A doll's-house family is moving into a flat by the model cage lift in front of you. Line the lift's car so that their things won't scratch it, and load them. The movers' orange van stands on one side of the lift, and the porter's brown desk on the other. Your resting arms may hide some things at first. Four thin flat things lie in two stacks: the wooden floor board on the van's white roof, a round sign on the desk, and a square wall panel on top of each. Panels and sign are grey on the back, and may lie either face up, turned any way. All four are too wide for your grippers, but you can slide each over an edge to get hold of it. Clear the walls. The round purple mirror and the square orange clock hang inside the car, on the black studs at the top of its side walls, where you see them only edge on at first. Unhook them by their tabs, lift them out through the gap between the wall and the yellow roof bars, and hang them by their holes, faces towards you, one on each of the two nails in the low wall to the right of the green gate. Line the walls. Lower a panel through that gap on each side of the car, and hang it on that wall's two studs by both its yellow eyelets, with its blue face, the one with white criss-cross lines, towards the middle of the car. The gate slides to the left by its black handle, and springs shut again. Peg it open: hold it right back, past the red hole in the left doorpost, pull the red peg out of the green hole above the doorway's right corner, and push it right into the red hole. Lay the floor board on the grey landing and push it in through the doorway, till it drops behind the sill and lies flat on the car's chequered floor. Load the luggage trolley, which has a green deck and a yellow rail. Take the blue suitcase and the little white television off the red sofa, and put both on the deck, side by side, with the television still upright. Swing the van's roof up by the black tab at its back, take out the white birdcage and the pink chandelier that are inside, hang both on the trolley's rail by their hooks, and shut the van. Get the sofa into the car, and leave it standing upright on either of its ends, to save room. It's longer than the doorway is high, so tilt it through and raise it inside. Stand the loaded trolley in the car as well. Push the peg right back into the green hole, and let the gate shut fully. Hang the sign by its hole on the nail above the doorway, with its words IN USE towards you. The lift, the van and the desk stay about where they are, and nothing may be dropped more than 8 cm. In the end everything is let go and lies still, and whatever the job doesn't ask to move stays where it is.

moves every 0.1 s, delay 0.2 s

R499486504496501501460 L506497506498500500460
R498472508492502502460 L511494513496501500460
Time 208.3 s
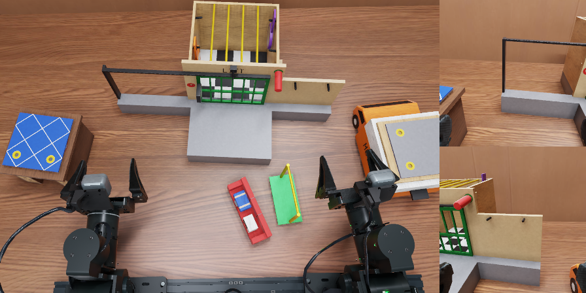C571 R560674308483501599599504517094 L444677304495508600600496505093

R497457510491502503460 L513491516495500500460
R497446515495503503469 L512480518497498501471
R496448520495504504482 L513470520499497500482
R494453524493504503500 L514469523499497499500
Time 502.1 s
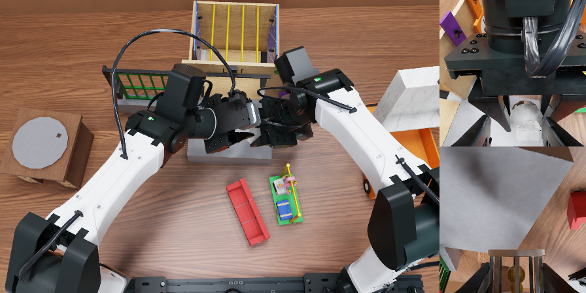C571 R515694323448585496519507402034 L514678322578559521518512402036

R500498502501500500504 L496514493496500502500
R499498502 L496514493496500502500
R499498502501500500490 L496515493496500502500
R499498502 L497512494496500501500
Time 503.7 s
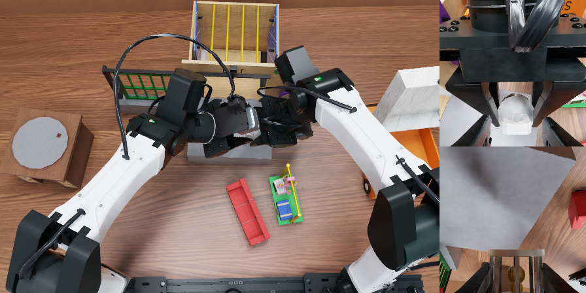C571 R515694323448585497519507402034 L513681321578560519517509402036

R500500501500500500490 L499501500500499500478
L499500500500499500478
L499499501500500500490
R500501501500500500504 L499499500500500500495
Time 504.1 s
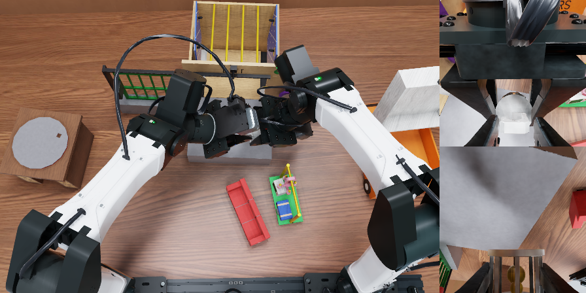C571 R515693323448585497519508402034 L513682321577560519517508402021

hold
R500500501500500500490
L500499499500500500506
hold
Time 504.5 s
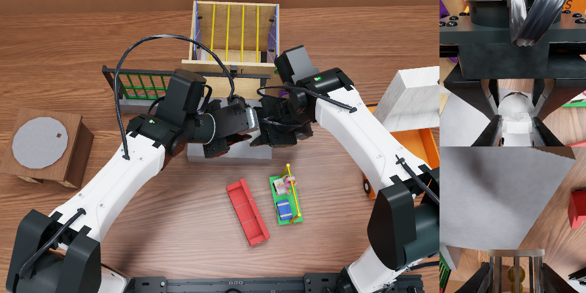C571 R515693323448585496519507402034 L513682321577560519518508402018

R500500501500501500504
hold
R501500500500501500520
R501500500500501500520
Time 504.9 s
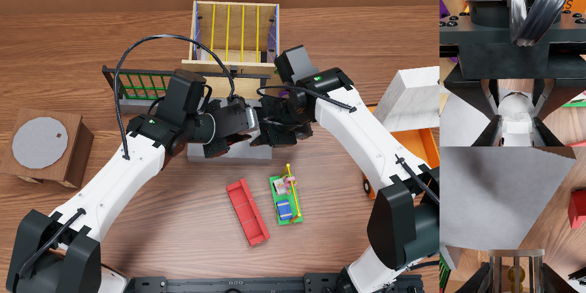C571 R515693323448585496519507402034 L513682321577560519518508402018

R501500500500501500512
R501500500
hold
hold
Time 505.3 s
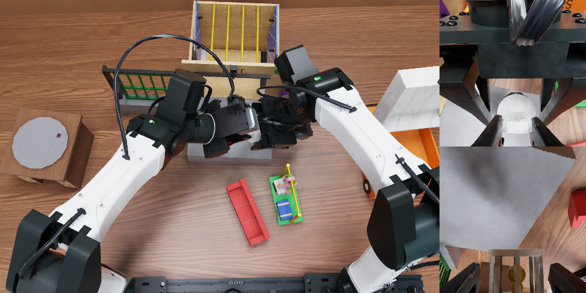C571 R515693323448585496519507402053 L513682321577561519518508402018

R506492500
R510485500
R511480501 L500498500
R508483503503499501500
R507483503504498501500
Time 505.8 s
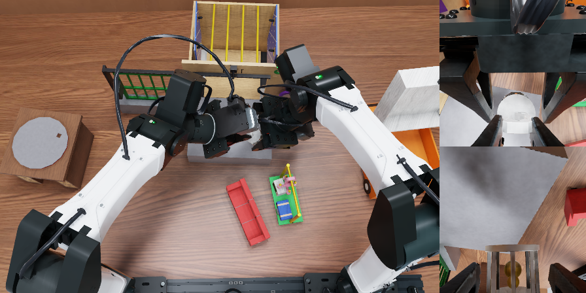C571 R516692323448586495518505402053 L513682321577561519518508402018

R507483500503498501500 L500498500
R508481501503498501500 L500498501
R508482501504498501500 L500498501
R507482501504498502500 L500498500
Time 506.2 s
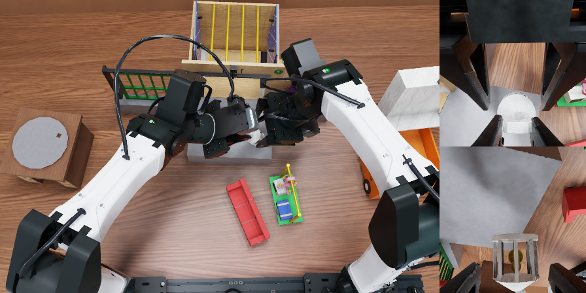C571 R518689323449586495518504402053 L513682321577561519518508402018

R506483500504498502500 L501498500
R506482500504498502500 L501498500
R505483500504498502500 L500498501
R503484500504499502500 L500498501
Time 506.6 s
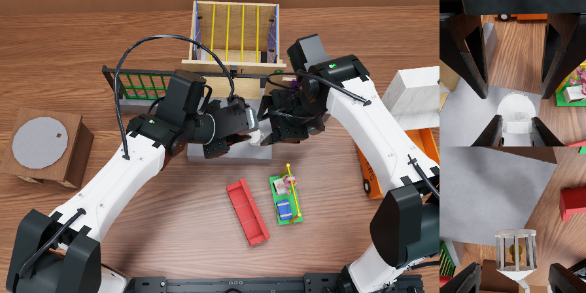C571 R520687324449586494518504402053 L513682320577561519518508402018

R502486500504499502500 L500498501
R502487499504499502500 L501498501
R502487499503499502500 L501498501
R502488498503499502500 L500498501
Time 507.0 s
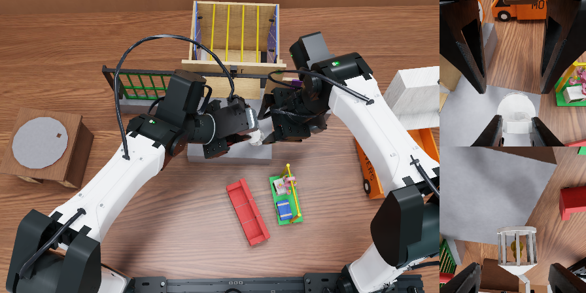C571 R520686324449586495518505402053 L513682320577561519518508402018

R501488499503499502500 L500498501
R501488499503498502500 L501498500
R502488499503499501500 L501498500
R501489499504499502500 L500498501
R502490498503499501500 L500498501
R502490497503499501500 L500498501
